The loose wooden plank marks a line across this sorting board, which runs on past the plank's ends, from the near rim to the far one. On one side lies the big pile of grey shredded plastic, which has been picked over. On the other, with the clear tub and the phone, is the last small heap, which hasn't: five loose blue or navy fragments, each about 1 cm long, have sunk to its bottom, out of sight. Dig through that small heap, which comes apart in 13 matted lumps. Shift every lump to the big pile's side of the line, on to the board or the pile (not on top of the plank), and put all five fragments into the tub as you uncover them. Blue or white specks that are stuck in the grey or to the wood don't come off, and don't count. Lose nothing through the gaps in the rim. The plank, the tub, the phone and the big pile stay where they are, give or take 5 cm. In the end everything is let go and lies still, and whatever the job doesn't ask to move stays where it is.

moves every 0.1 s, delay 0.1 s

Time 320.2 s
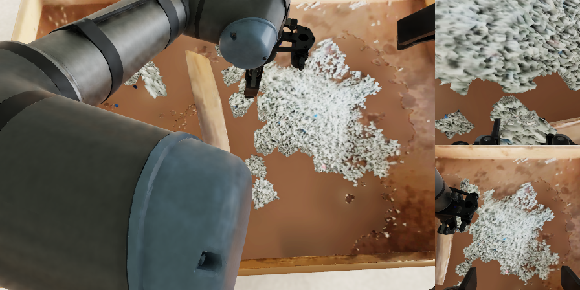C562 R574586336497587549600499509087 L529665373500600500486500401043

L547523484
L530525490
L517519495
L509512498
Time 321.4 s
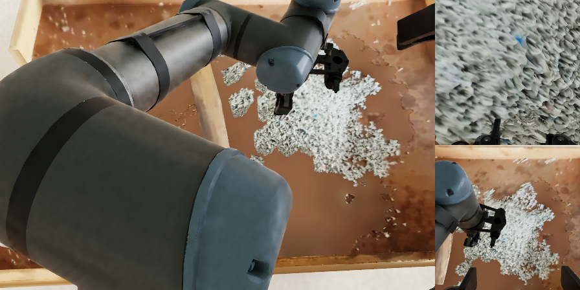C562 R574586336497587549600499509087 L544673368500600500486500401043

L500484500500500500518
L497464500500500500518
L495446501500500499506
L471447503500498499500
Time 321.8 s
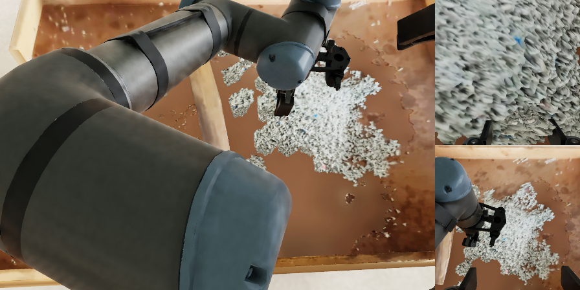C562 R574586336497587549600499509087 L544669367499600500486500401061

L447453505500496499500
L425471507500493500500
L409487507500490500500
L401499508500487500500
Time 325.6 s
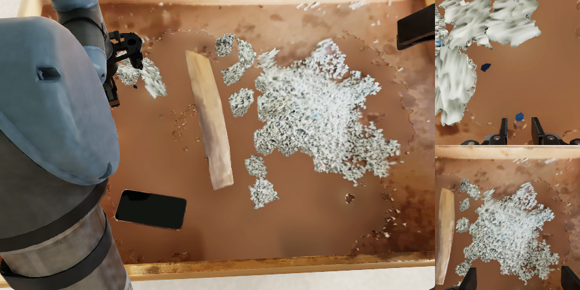C562 R574586336497587549600499509087 L442688378500600500537500407028

L501512500
L501507500
L501504500
L501502500
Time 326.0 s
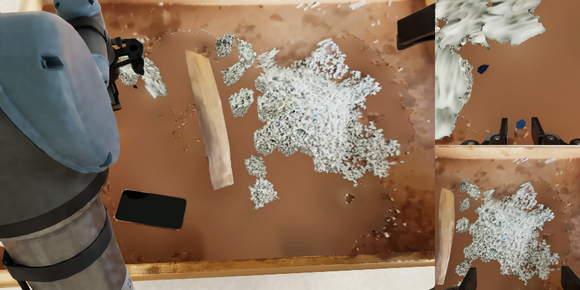C562 R574586336497587549600499509087 L443692378500600500537500407028

hold
hold
hold
L500501499500499500472
L500501499500499500472
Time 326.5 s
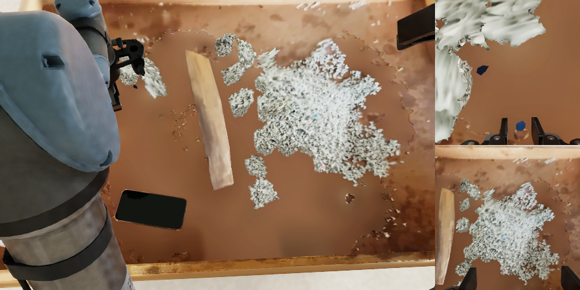C562 R574586336497587549600499509087 L443692378500600500537500407028

L500501499500499500472
hold
L500500500500500500479
L500500500500500500492
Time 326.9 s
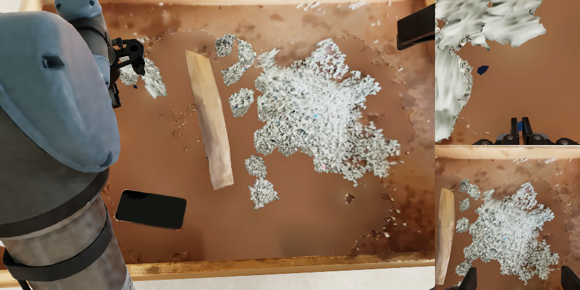C562 R574586336497587549600499509087 L443692378500600500538500407008

L500500500500500500492
L500500500500500500492
L500492500
L500485500
L500465500
L500447501
L495434487
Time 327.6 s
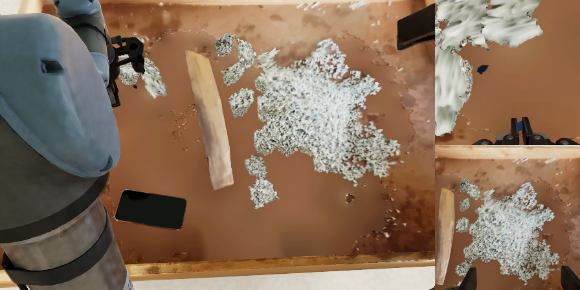C562 R574586336497587549600499509087 L443689378500600500538500407008

L491426473
L483441448
L476459428
L472478412
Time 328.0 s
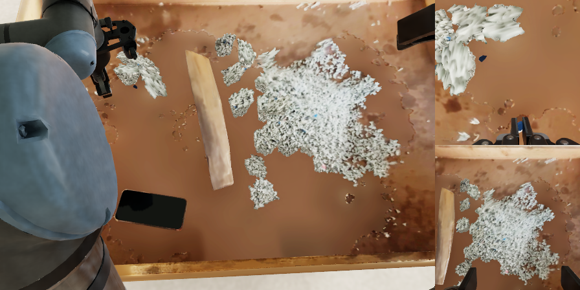C562 R574586336497587549600499509087 L441673372500600500538500407008

L469490403
L468496399
L468499397
L468501396
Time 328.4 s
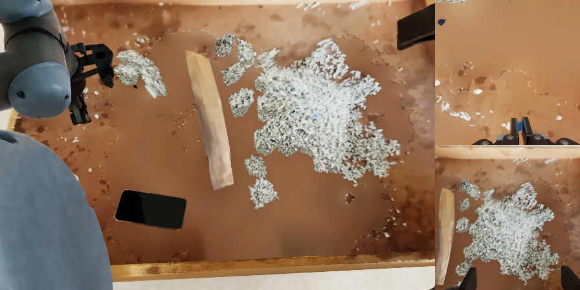C562 R574586336497587549600499509087 L434669350500600500538500407008

L468502396
L468504396
L469506396
L474522412
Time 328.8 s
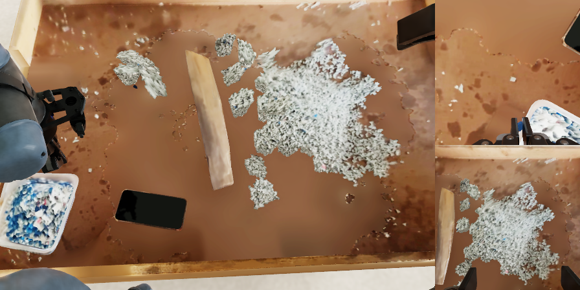C562 R574586336497587549600499509087 L425670325500600500538500407008

L480537429
L487542453
L493541472
L496530485
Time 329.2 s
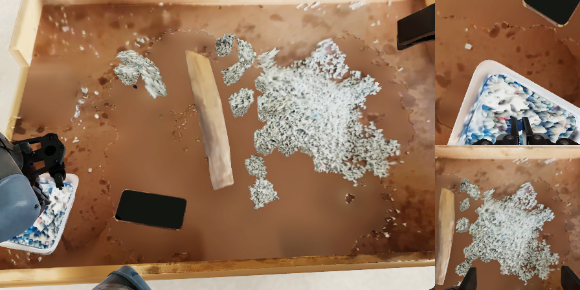C562 R574586336497587549600499509087 L420677306500600500538500407008

L498519493
L499510497
L500505499
L500502500
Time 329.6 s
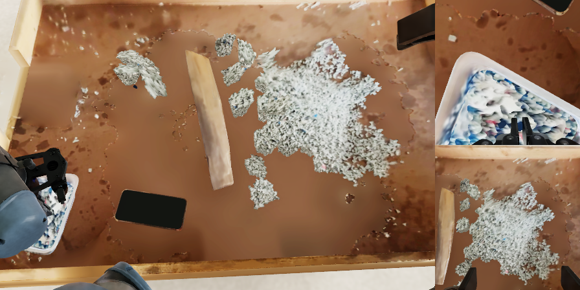C562 R574586336497587549600499509087 L419682304500600500538500407008

hold
hold
hold
hold
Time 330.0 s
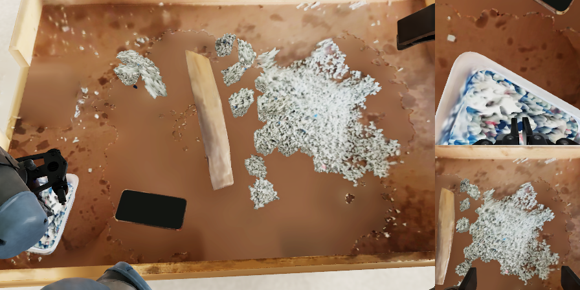C562 R574586336497587549600499509087 L419683304500600500538500407008

L500499500499500500537
L500498500499500500537
L500490500499500500537
L500481501500500500537
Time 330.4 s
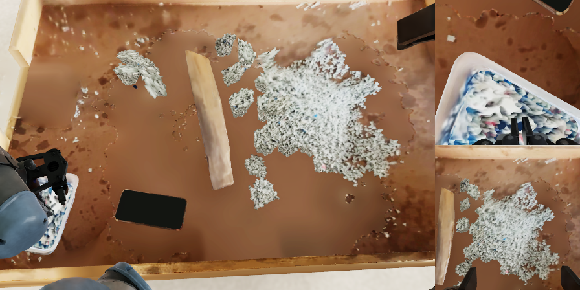C562 R574586336497587549600499509087 L419683304500600500538500407010

L504468517500499500532
L509458533500498500518
L516463559500495500500
L522471579500493500500
